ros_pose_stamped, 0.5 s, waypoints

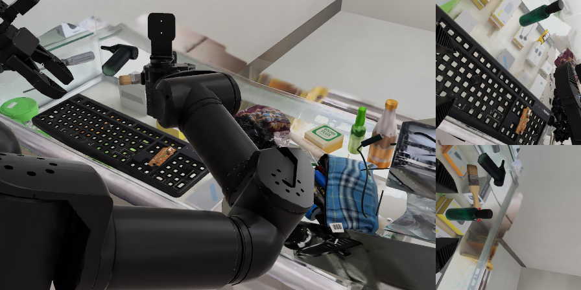R 605 85 144, 76 55 -34, 59 -81 0, 55. L 463 264 112, 37 -55 -75, -83 -56 0, 54. Camera -152 -551 667, 67 45 -59, 56 -83 0
right_pose: {position: {x: 0.6047, y: 0.0847, z: 0.1442}, orientation: {x: -0.779, y: -0.252, z: -0.545, w: 0.180}}
right_gripper: {position: 0.0546}
left_pose: {position: {x: 0.4626, y: 0.2643, z: 0.1116}, orientation: {x: 0.825, y: -0.439, z: 0.313, w: 0.167}}
left_gripper: {position: 0.0540}

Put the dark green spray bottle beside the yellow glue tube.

right_pose: {position: {x: 0.5973, y: 0.0815, z: 0.1481}, orientation: {x: -0.780, y: -0.253, z: -0.543, w: 0.182}}
left_pose: {position: {x: 0.4627, y: 0.2643, z: 0.1117}, orientation: {x: 0.826, y: -0.439, z: 0.313, w: 0.166}}
left_gripper: {position: 0.0546}
